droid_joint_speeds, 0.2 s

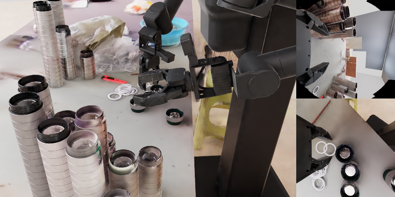R joints 3 -70 51 -126 48 15 62, 199 -264 10, 0 0 -100, 74 67 0, 69. L joints 72 9 6 -149 7 -3 -4, 271 220 278, 96 -14 -23, -15 -99 0, 108. Camera 255 939 695, -4 -85 -53, -100 4 1

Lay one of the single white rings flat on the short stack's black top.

[-0.01, 0.04, 0.02, 0.05, 0.02, -0.01, -0.01, 0.37, 0.00, 0.00, 0.00, 0.00, 0.00, 0.00, 0.00, 0.00]
